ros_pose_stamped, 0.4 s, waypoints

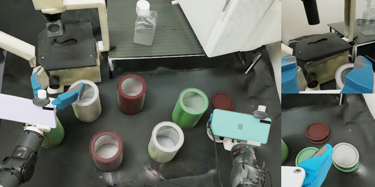R 307 -408 113, 74 -29 -61, -37 -93 -1, 85. L 465 139 204, 94 -31 -17, -33 -94 -9, 94. Camera 21 -6 923, 46 -13 -88, -15 -99 7
right_pose: {position: {x: 0.3065, y: -0.4080, z: 0.1129}, orientation: {x: 0.882, y: -0.168, z: 0.433, w: 0.080}}
right_gripper: {position: 0.0855}
left_pose: {position: {x: 0.4652, y: 0.1390, z: 0.2036}, orientation: {x: 0.750, y: -0.155, z: 0.638, w: 0.073}}
left_gripper: {position: 0.0940}

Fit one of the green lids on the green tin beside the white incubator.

right_pose: {position: {x: 0.3172, y: -0.4143, z: 0.0335}, orientation: {x: 0.879, y: -0.171, z: 0.437, w: 0.083}}
right_gripper: {position: 0.0935}
left_pose: {position: {x: 0.4644, y: 0.1372, z: 0.2036}, orientation: {x: 0.750, y: -0.158, z: 0.638, w: 0.073}}
